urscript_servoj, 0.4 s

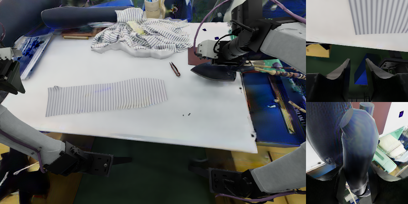R joints 12 109 90 -40 6 -81, 477 -252 135, 53 0 -85, 85 2 53, 36. L joints 48 121 121 -90 0 36, 233 588 153, -1 -1 -100, 21 -98 1, 27. Camera 52 -1 548, 41 10 -91, 12 -99 -5
servoj([0.2112, 1.8951, 1.5684, -0.6922, 0.1110, -1.4087]) # right
rq_move(150) # right
servoj([0.8373, 2.1144, 2.1038, -1.5732, 0.0031, 0.6229]) # left
rq_move(174) # left

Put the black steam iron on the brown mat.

servoj([0.2133, 1.8791, 1.5684, -0.6549, 0.1156, -1.4092]) # right
rq_move(255) # right
